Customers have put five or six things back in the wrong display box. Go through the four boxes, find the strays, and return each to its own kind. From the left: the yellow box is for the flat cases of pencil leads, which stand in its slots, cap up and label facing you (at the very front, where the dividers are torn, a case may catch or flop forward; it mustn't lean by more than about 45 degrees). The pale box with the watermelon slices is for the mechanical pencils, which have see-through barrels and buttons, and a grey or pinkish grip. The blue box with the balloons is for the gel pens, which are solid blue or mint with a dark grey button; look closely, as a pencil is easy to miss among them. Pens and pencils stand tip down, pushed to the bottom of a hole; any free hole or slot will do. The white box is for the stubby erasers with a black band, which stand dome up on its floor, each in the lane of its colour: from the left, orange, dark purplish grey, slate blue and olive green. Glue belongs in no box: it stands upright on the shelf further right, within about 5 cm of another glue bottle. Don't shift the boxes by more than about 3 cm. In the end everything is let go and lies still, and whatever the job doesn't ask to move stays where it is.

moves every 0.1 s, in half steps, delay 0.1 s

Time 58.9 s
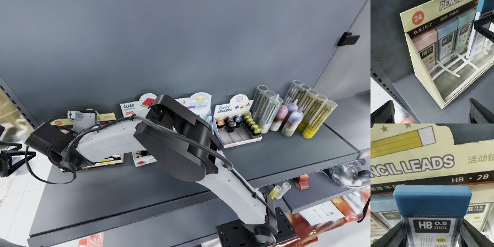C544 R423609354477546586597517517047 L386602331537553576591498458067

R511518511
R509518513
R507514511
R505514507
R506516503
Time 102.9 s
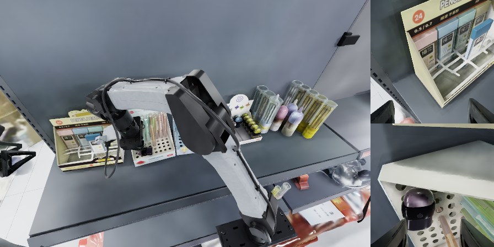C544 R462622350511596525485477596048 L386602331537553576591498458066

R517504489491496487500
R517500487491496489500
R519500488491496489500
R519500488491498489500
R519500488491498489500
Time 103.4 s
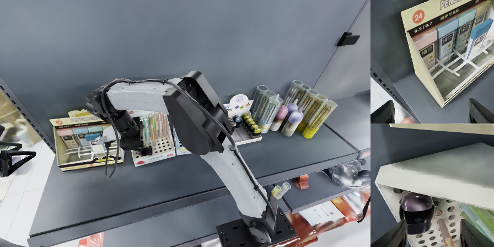C544 R462623351512596525484477596048 L386602331537553576591498458066

R517500487493498491500
R515502489493498493500
R511502493496500496500
R504500496
R502500498
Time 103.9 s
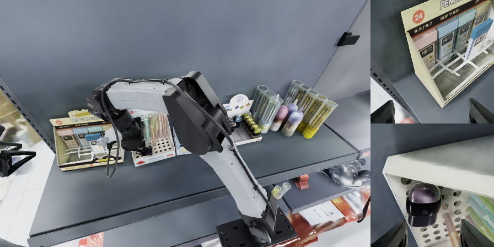C544 R464623349516596521482482597048 L386602331537553576591498458066

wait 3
R496506498500500500500
R496512496
R496516496498500498500
R496522496
R498524498498500496500
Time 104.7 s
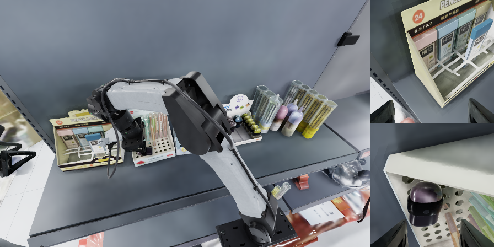C544 R465623349517596521482482597048 L386602331537553576591498458066

R498522498498500496500
R498522498
R498520498498500496500
R498516498
R498518500
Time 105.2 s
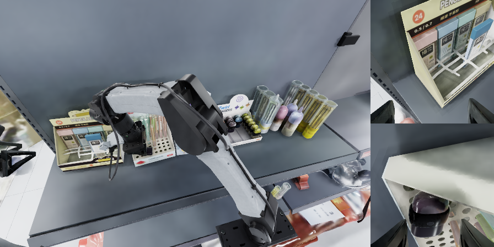C544 R465628349520596519481485597048 L386602331537553576591498458066

R498516500498500498500
R496512500
R496510500
R494504499
R494498499
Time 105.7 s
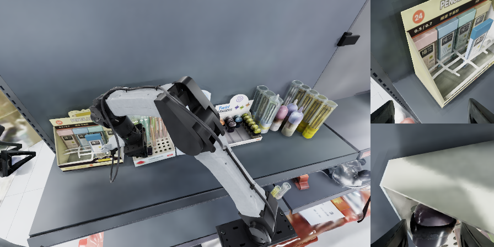C544 R466630348522596518481486597048 L386602331537553576591498458066

R494498499
R494498499
R494498499
R494498501
R496498502
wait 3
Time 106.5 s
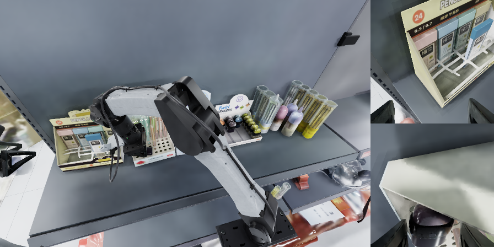C544 R465629349521596518481486597048 L386602331537553576591498458066

R500504500500500500494
R500506498500500500494
R502508498
R504508496
R506508497
R507508495
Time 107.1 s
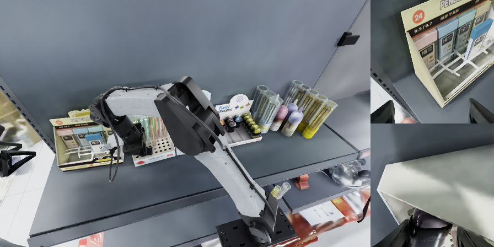C544 R464630349520596519481485597042 L386602331537553576591498458066

R508506497498500496485
R508506497498502496485
R508506497498502496491
R509506495498500496491
R509506495498500496491
R504490498500500500490
R502474500502502504490
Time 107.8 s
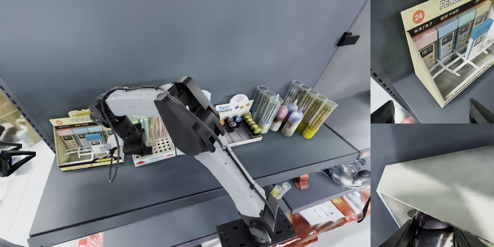C544 R464630349520596519481485597036 L386602331537553576591498458066

R517446489507504511490
R532416477510506519490
R546404462515516530490
R536398461524524544490
R512420477522520542490
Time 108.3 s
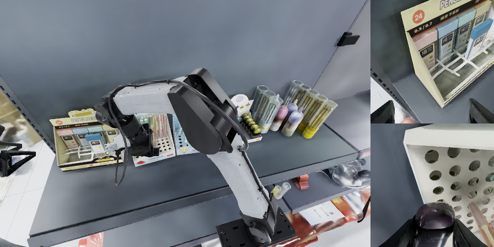C544 R473624344519596519486483598036 L386602331537553576591498458066

R508436477522522544490
R510448477524526546490
R534456477526530550490
R537446489529534557490
R537448511531534561490
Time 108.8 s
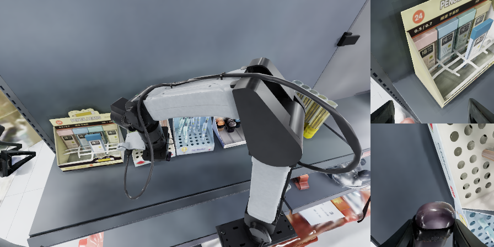C544 R486617334503596528508472596036 L386602331537553576591498458066

R539456530531536559490
R545464540531536557490
R546466544531536557490
R546462544533534559490
R544458544535534559490
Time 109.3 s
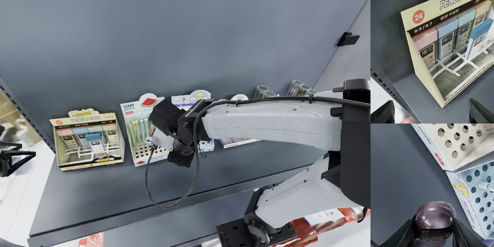C544 R500617336488591540534466588036 L386602331537553576591498458066

R544458546535532559490
R546458548533530557490
R524458542528520545490
R524458546528518543490
R530462551528516543490
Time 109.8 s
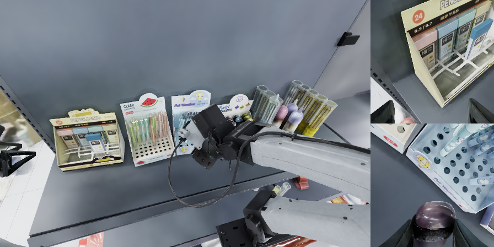C544 R515617341478580555561467572036 L386602331537553576591498458066

R538466548529516539490
R540462552531514537490
R537460558533508537490
R543462560535508535490
R547460562537508533490
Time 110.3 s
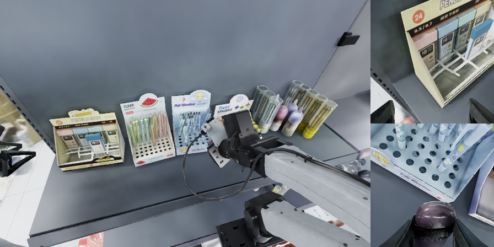C544 R528620347475573564579477557036 L386602331537553576591498458066

R540456566539504532490
R544452570541504530490
R546452572542502526490
R550454571542502524490
R552448573544504522490
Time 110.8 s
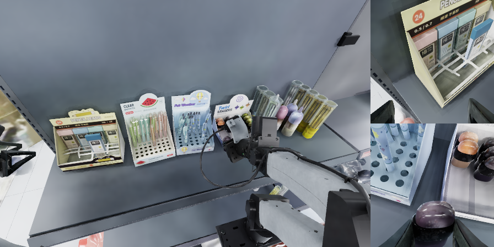C544 R544624356473563573591493540036 L386602331537553576591498458066

R555446575546504520490
R557442577549506518490
R556444573547506516490
R539438562543504510490
R521442560544504506490
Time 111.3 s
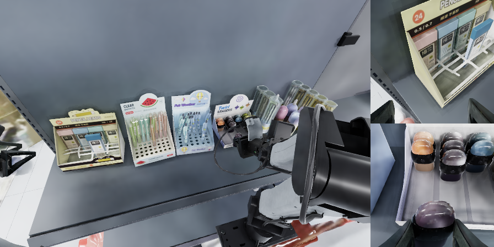C544 R555627364473554579595504530036 L386602331537553576591498458066

R509448559542504506490
R505462553538506505490
R506462547534506505490
R505458539530506501490
R505462531526504498490
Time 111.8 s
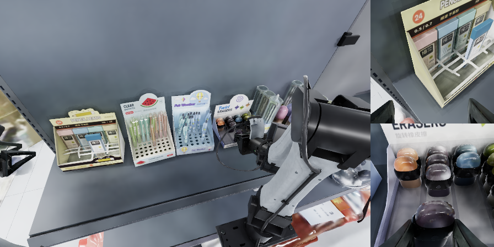C544 R557629370473545585596508526036 L386602331537553576591498458066

R506464527524504496490
R504470522523502494490
R504472522523502494490
R504472522523502494490
R502474518519500494490
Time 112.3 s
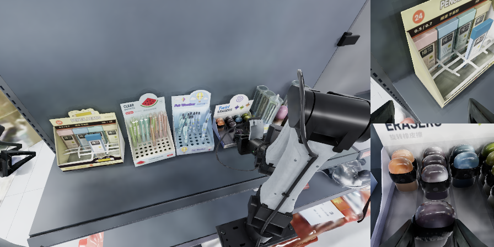C544 R557630372474541588597509524036 L386602331537553576591498458066

R501472514517500493490
R499472512515500493490
R499472512515500493490
R499472512514500495490
R499472512512500495490
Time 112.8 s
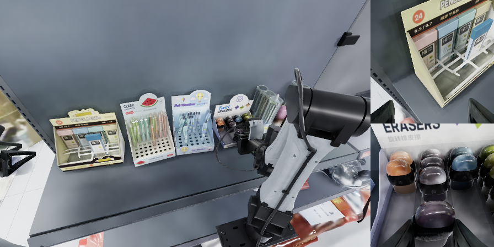C544 R557630373475539588597508524036 L386602331537553576591498458066

R501474512512500495490
R503478510510500495490
R505480509508500497490
R503486506
R502490504
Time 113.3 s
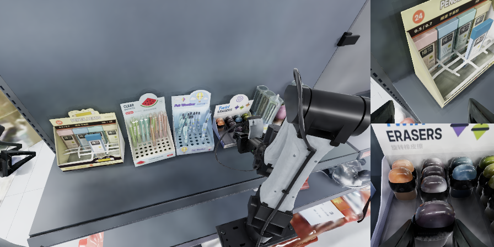C544 R557628374475536590597506525036 L386602331537553576591498458066

R502492504
R502494504
R502496502
R502496502
R502498502
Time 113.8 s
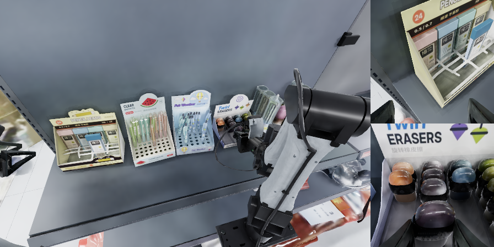C544 R557627374475535590597505525036 L386602331537553576591498458066

hold
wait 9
R500508500
R502514500
R502514500
R500512500
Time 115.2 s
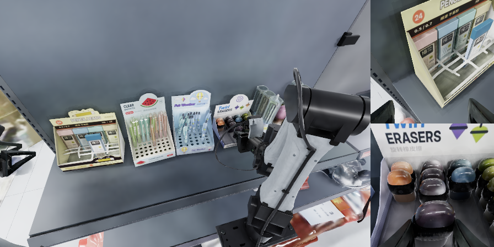C544 R557629374475537590597506525036 L386602331537553576591498458066

R502506502
R502502502
R502504502
R502510500
R502510500
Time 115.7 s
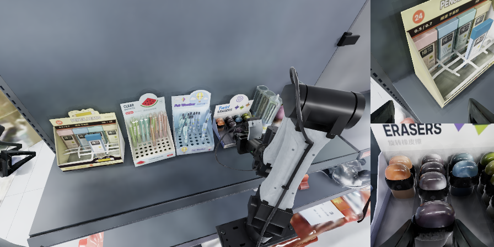C544 R557630375474535590597505525036 L386602331537553576591498458066

R500500500
R500500500
hold
hold
hold
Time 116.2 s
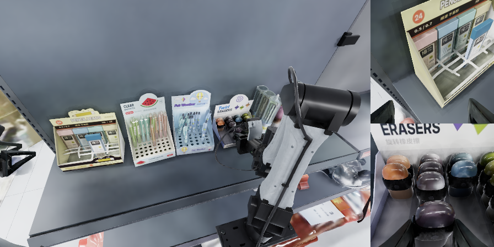C544 R557631375475535590597505525036 L386602331537553576591498458066

hold
hold
hold
hold
hold
hold
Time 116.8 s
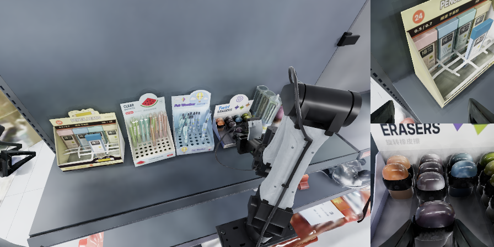C544 R557631375474535590597505525036 L386602331537553576591498458066

hold
R500506498
R500510498
R502514498
R502518498
R502516498
R500510498
R500508498
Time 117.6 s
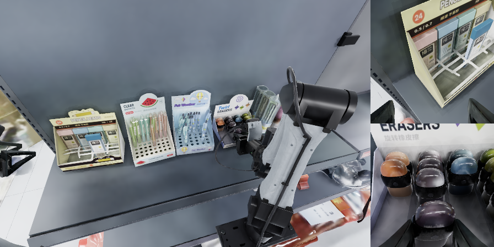C544 R557632375474535590597505525036 L386602331537553576591498458066

R500508498
R500508498
R500508498
R500508498
R500508498
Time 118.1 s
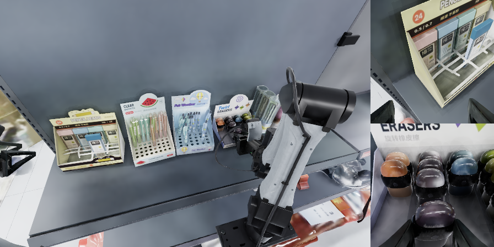C544 R557632375474534590597504526036 L386602331537553576591498458066

R502508498
R502508496
R500508496
R500508498
R500508498
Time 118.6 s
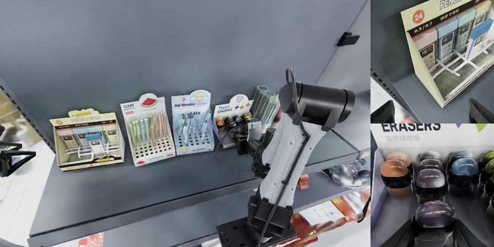C544 R557632375474534591596504526036 L386602331537553576591498458066

R500508498
R500508498
R500508498
R500508498
R500506498
R500506498
R500506498
R500506498
R500506498
R500506498
R500506498
R500506498
R500504498498500502508
R500502498
R500500498500500500514
R500502498500500500514
R502494500502500500508
R502486504506500499500
